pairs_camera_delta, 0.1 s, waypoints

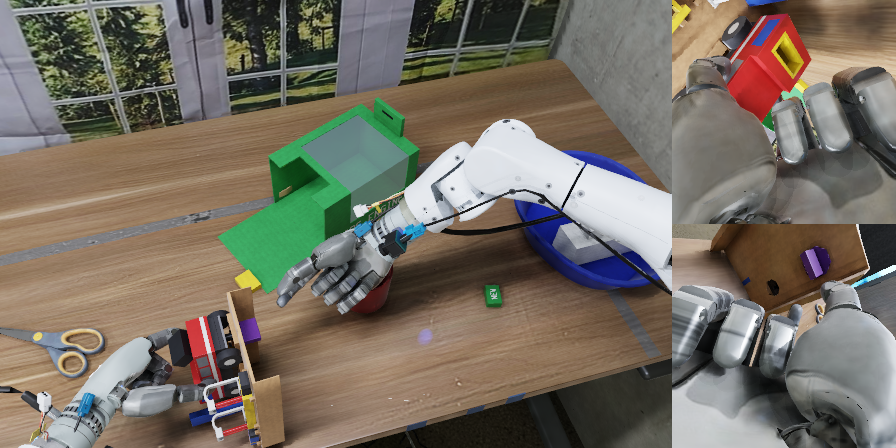R -71 100 800, -68 60 -42, 11 -48 -87, 28, tips -58 -142 233, -53 -179 234, -23 -143 136, -2 -144 133, 17 -151 126. L -178 201 797, 75 29 59, -39 -53 76, 47, tips -80 138 220, -87 204 222, -45 148 126, -24 150 123, -4 157 116. Camera 852, 0 -61 -79

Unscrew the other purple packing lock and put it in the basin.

R: position x=-6 y=+3 z=+0 rotation rx=-0.3 ry=-0.2 rz=-0.1 grip=+2 thumb thumb_x=+0 thumb_y=+0 thumb_z=+0 index index_x=+0 index_y=+0 index_z=+0 | L: position x=-1 y=-1 z=+0 rotation rx=-0.1 ry=-0.1 rz=-0.1 grip=-42 thumb thumb_x=+0 thumb_y=+0 thumb_z=+0 index index_x=+0 index_y=-1 index_z=+0 ring ring_x=+0 ring_y=+0 ring_z=+0
